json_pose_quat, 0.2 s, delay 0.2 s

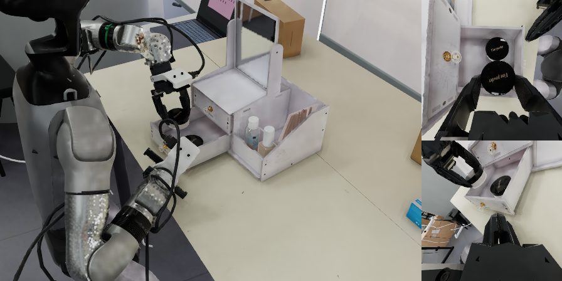R 185 -20 43, 53 74 -42, 50 -67 -55, 0. L 251 84 79, 6 -49 -87, -99 -13 0, 51. Camera -95 -693 712, 38 67 -64, 87 -49 0
{"right": {"position": [0.185, -0.020, 0.043], "rotation": [0.388, -0.833, -0.124, -0.375], "gripper": 0.000}, "left": {"position": [0.251, 0.084, 0.079], "rotation": [0.171, 0.727, -0.637, 0.191], "gripper": 0.051}}

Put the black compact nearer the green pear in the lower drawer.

{"right": {"position": [0.183, -0.019, 0.044], "rotation": [0.389, -0.833, -0.124, -0.373]}, "left": {"position": [0.252, 0.086, 0.043], "rotation": [0.165, 0.731, -0.635, 0.188], "gripper": 0.041}}
